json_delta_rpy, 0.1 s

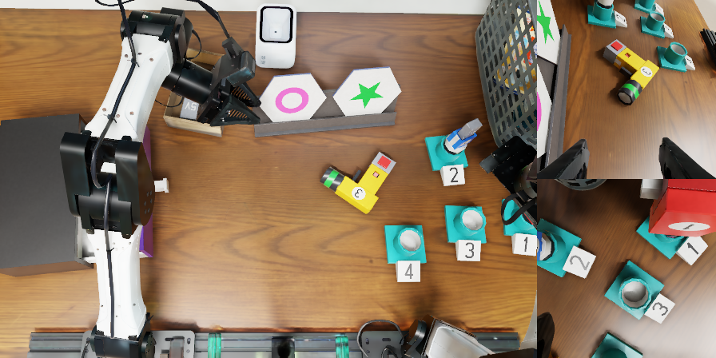R 255 -393 206, 23 -33 -92, -82 -57 0, 97. L 401 50 188, -20 -85 -48, -95 5 30, 42. Camera 26 34 900, 33 -2 -94, 0 -100 2

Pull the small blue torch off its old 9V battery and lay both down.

{"right": {"position": {"x": 10.6, "y": 10.9, "z": -3.2}, "rotation": {"roll": -2.6, "pitch": -1.4, "yaw": -0.3}, "grip": 0.57}, "left": {"grip": 0.43}}
